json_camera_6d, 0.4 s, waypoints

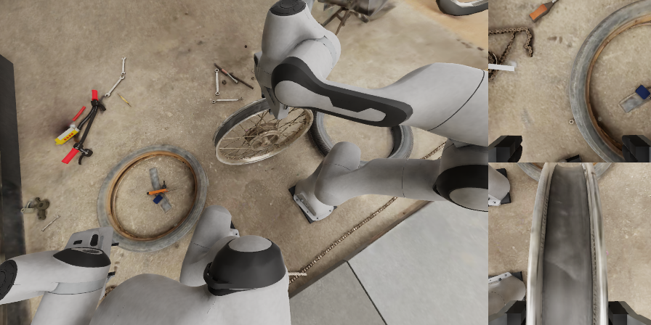R 83 -206 610, -1 36 93, -32 -88 34, 55. L -438 322 586, 4 37 93, -13 -92 37, 78. Camera 961, -1 -36 -93
{"right": {"position": [0.083, -0.206, 0.610], "rotation": [-0.947, 0.296, -0.125, -0.321, -0.883, 0.341], "gripper": 0.055}, "left": {"position": [-0.438, 0.322, 0.586], "rotation": [-0.991, 0.132, -0.011, -0.126, -0.922, 0.367], "gripper": 0.078}}

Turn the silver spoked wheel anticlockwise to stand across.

{"right": {"position": [0.084, -0.207, 0.611], "rotation": [-0.941, 0.317, -0.116, -0.337, -0.877, 0.341], "gripper": 0.078}, "left": {"position": [-0.437, 0.322, 0.586], "rotation": [-0.992, 0.124, -0.009, -0.119, -0.922, 0.368], "gripper": 0.078}}
